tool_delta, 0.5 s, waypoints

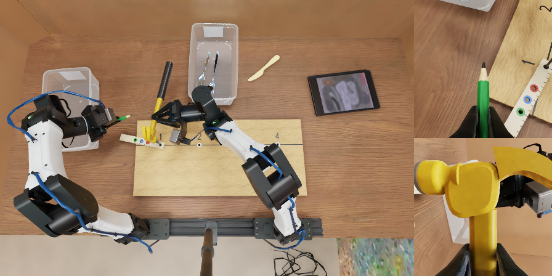R -178 739 219, -99 15 -6, -15 -99 4, 22. L -321 764 220, 62 70 35, 37 13 -92, 10. Camera 919, -2 98 20, 100 2 0

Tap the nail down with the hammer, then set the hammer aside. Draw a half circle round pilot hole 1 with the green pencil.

R495479501500501500478 L500501501500500500490
